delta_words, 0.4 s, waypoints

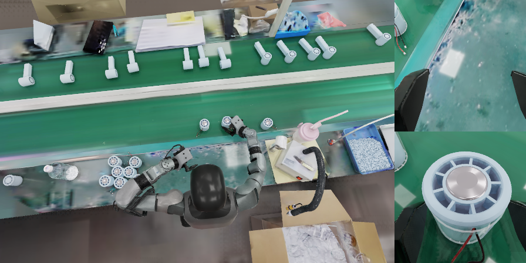R 172 1093 398, -62 51 59, 69 1 72, 69. L -26 964 170, 70 64 33, 46 -4 -89, 72. Camera 1111, 0 95 30, 100 0 0

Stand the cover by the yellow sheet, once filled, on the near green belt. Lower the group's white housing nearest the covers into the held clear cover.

R right 18 up 29 near 18 tipaway 0 open 9 L right 0 tipaway 0 open 1
